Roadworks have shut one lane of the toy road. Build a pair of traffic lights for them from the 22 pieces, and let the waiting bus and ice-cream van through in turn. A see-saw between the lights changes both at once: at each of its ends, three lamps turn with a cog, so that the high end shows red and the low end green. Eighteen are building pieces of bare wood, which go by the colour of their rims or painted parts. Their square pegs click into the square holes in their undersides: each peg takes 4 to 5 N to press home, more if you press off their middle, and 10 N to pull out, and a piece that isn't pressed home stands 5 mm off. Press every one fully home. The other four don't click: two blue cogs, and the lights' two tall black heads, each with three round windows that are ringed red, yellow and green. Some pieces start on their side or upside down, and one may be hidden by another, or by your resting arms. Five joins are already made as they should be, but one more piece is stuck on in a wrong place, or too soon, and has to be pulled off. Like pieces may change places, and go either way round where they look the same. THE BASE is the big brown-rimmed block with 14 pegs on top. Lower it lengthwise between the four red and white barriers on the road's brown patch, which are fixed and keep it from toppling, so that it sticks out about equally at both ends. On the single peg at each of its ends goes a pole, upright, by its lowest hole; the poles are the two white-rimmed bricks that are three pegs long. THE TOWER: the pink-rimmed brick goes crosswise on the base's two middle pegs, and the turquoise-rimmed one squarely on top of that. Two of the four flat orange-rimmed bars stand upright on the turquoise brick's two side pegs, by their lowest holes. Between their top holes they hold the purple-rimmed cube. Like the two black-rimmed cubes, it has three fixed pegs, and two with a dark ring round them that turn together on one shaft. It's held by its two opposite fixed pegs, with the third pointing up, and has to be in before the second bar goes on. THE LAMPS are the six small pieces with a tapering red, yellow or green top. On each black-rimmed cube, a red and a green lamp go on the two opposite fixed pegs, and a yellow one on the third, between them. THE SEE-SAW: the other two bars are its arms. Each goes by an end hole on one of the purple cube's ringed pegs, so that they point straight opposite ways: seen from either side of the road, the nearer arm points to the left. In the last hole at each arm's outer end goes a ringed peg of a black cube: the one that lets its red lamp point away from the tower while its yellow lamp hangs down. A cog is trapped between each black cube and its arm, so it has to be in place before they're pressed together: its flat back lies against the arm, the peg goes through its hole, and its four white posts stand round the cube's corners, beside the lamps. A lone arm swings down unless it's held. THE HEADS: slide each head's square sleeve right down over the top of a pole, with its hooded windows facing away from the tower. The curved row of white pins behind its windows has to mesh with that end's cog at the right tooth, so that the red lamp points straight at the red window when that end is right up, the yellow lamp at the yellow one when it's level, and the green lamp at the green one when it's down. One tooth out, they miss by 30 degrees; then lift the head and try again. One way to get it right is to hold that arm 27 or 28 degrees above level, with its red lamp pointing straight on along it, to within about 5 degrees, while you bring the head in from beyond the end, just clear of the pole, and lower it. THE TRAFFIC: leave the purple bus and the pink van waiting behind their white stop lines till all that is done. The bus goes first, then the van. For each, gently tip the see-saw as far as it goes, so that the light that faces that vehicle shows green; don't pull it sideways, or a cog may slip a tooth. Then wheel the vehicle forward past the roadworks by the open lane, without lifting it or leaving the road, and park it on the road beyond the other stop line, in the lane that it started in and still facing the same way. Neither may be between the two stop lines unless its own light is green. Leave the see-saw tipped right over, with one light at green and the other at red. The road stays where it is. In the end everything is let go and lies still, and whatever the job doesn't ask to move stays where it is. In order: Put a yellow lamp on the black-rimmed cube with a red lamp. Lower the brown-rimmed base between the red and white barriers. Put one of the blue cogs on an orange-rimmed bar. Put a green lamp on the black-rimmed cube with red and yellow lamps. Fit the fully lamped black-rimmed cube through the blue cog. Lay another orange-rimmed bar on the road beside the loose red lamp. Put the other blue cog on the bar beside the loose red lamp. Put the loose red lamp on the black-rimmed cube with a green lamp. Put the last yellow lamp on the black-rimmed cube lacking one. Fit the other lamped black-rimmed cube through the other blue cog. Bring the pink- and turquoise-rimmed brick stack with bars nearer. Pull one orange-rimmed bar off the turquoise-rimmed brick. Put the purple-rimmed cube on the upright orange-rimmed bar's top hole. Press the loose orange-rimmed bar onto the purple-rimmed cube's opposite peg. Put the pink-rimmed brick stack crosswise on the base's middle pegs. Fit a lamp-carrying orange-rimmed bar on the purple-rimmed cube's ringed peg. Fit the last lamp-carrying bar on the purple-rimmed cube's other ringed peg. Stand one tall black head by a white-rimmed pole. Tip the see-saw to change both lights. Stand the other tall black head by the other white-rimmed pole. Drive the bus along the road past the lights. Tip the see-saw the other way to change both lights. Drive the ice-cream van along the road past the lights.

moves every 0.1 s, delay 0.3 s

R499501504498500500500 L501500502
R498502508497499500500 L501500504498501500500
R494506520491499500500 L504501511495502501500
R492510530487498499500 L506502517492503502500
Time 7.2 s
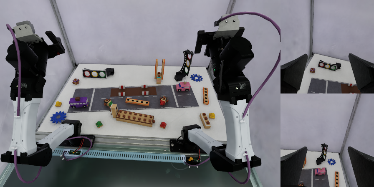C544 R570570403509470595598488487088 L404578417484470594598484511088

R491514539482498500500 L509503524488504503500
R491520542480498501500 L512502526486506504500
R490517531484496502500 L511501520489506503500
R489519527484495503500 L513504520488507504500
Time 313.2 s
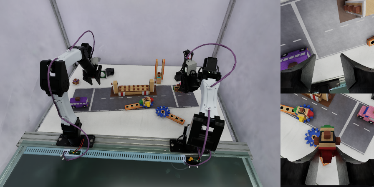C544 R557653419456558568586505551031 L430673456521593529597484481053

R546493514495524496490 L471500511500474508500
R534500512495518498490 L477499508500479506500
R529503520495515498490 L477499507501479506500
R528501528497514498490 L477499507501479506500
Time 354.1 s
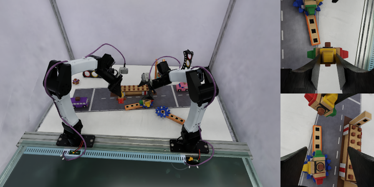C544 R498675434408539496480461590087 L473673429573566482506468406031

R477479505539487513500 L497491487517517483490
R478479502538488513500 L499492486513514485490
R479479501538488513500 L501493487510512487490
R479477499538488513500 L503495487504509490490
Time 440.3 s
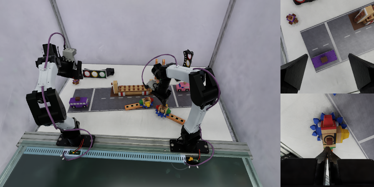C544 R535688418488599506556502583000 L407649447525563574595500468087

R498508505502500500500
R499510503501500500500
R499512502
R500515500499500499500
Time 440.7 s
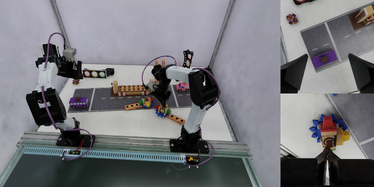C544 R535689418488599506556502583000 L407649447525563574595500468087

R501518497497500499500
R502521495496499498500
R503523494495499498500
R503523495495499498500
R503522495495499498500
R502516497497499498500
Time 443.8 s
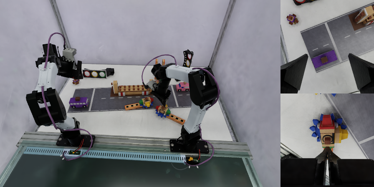C544 R535688419488599506557502582000 L406649448525562574595500468087

R500497502
R500497502
R500497502
R500497502
R500497502
R500497501
R500497501
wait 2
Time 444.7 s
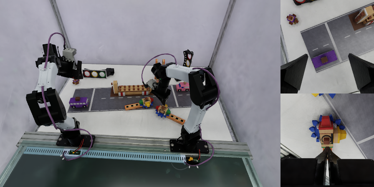C544 R534687420488599507557501582000 L406649448525562574595500468087

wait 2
R500496500
R500492500
R500483504501502500538
R500478508502503500538
R499476519507507501532
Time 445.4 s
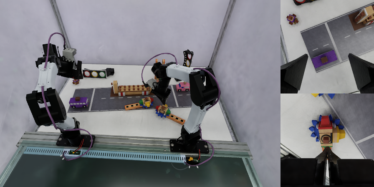C544 R534686420487599508556501583000 L406649448525562574595500468087

R499479527510511501500
R500484535513516502500
R500487543516519503500
R499493536513516503500
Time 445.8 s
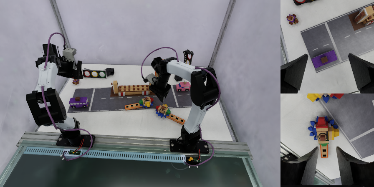C544 R533678424486598514557497582039 L406649448525562574595500468087

R497492541514517504500
R496492546516518505500
R496490554519520507500
R497490558521521508500
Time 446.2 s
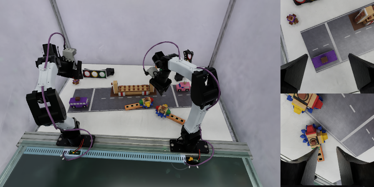C544 R534674433487595528567488573039 L406649448525562574595500468087

R498491559521522509500
R498490560522522509500
R498490560522522510500
R499491560523522511500
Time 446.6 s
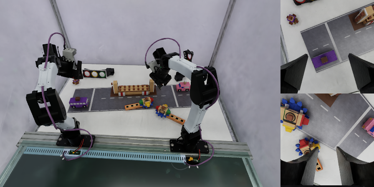C544 R533670444489589544577480560039 L406649448525562574595500468087

R501492559523522512500
R503493558524522513500
R504498554523522513500
R506503550522522513500
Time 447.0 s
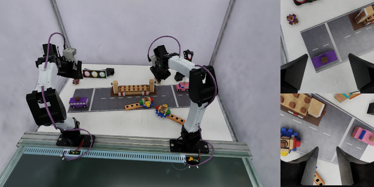C544 R533668457492579560588477542039 L406649448525562574595500468087

R508508546521521514500
R510508544522521514500
R512507541522520515500
R513505539523520516500
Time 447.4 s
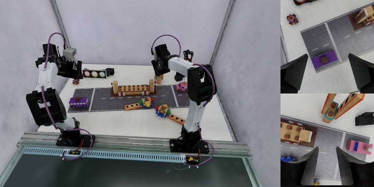C544 R534665469496566575595479524039 L406649448525562574595500468087

R513504535522518516500
R513505530520516514500
R510504523516513511500
R507506518512509508500
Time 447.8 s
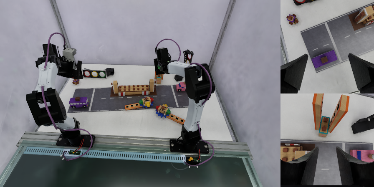C544 R537667480503551586599487503039 L406649448525562574595500468087

R505508515509507507500
R506513513507506505500
R507517511505505504500
R507517508503505504500
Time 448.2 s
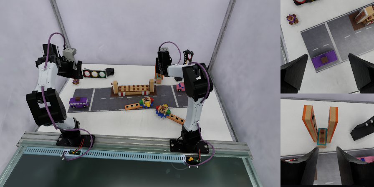C544 R539667485508541591600495494039 L406649448525562574595500468087

R506517507502504503500
R505516507502504503500
R505516507502503503500
R505514506502503503500
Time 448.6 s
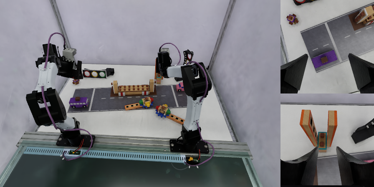C544 R539668488509538592600497491039 L406649448525562574595500468087

R505511504502503503500
R504510503502503503500
R503510503502503503500
R503510503502502503500
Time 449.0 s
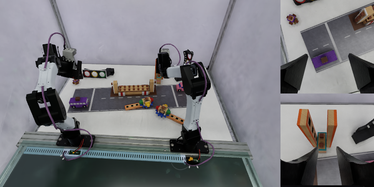C544 R540669489510537592600498491039 L406649448525562574595500468087

R503510503502502502500
R503511503502502502500
R503511502501502502500
R503511502501502502500
R503512502501502502500
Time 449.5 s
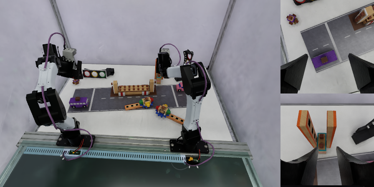C544 R540669490510537592600498490039 L406649448525562574595500468087

R503512502501503502500
R503512502501502502500
R503512502501502502500
R503512502501502502500
R503512502501502502500
R503512502501502502500
R503511501501502502500
R503508501
R502501501
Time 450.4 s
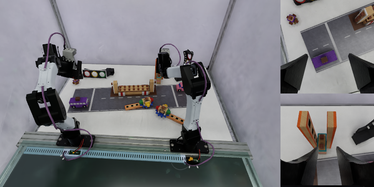C544 R540669490510536593600498490039 L406649448525562574595500468087

R501497502
R501498501
R501498501
R502499501
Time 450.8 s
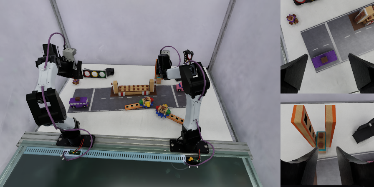C544 R540672490510537592599499489039 L406649448525562574595500468087

hold
hold
hold
hold
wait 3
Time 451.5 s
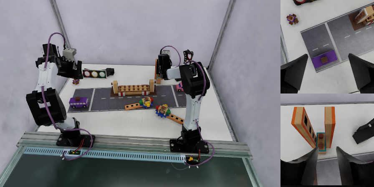C544 R540672490510536593599500489039 L406649448525562574595500468087

hold
R500503501
R501506504
R502513508499499500500
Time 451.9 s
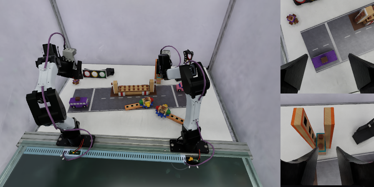C544 R541672490511536593599500489039 L406649448525562574595500468087

R503517512
R501513510
R498509511501496501500
R494503511502495501500
R494501512503495501500
